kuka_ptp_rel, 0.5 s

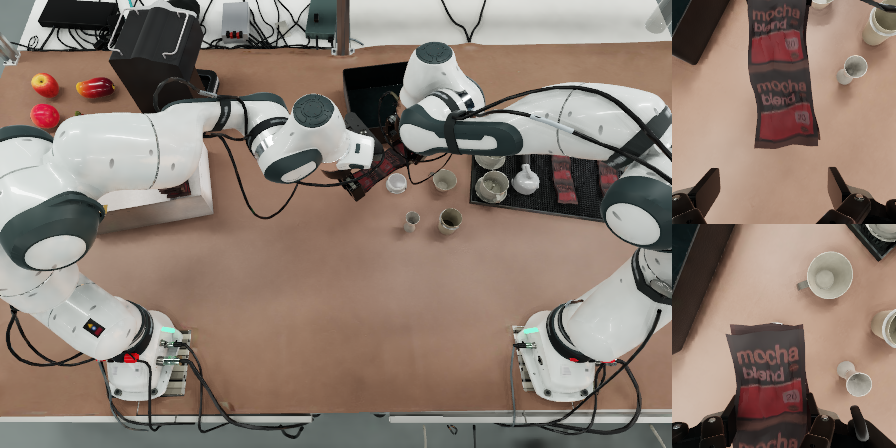R joints 35 9 5 -118 2 129 92, 436 -143 198, -2 4 -100, -80 -60 -1, 57. L joints -33 9 -26 -120 9 140 -8, 339 5 228, 14 -18 -97, -82 -57 -2, 89. Camera -191 18 1187, 40 1 -92, 0 -100 -1

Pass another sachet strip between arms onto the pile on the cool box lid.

R: PTP_REL {A1 1.25, A2 0.40, A3 0.68, A4 0.64, A5 -0.57, A6 -0.16, A7 2.19}
R: GRIP(17.2)
L: PTP_REL {A1 -0.34, A2 1.89, A3 0.31, A4 1.05, A5 1.10, A6 0.74, A7 -0.50}
